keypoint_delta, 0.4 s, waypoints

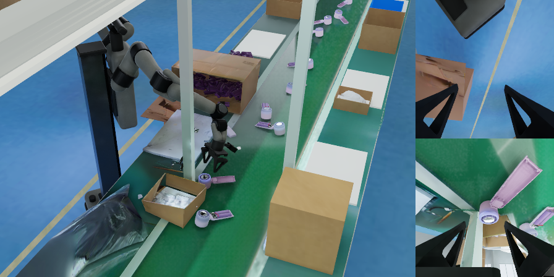R 13 1364 1691, -29 94 -19, 55 0 -83, 77. L -527 1441 2543, 0 100 1, -98 0 19, 89. Base. Camera 1449, 0 58 81, 100 0 0

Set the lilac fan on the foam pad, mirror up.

R499512487493498502493496491 L500500500500500500500500500 B500500500
